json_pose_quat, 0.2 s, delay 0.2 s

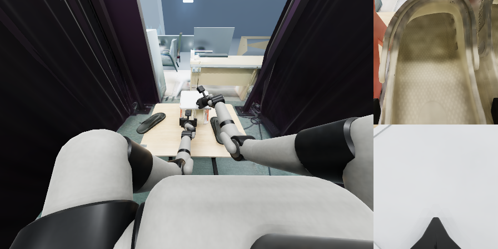R 731 -14 185, 63 52 -57, 64 -77 0, 0. L 687 48 66, 95 -7 -29, -7 -100 0, 87. Base. Camera 63 59 640, 70 1 -72, 1 -100 0
{"right": {"position": [0.731, -0.014, 0.185], "rotation": [0.157, -0.835, -0.299, -0.434], "gripper": 0.000}, "left": {"position": [0.687, 0.048, 0.066], "rotation": [0.020, 0.803, -0.032, 0.594], "gripper": 0.087}, "base": [0.000, 0.000, 0.000]}

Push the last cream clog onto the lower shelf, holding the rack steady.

{"right": {"position": [0.721, -0.023, 0.209], "rotation": [0.151, -0.841, -0.289, -0.431], "gripper": 0.040}, "left": {"position": [0.654, 0.072, 0.097], "rotation": [0.086, 0.797, -0.120, 0.586], "gripper": 0.089}}
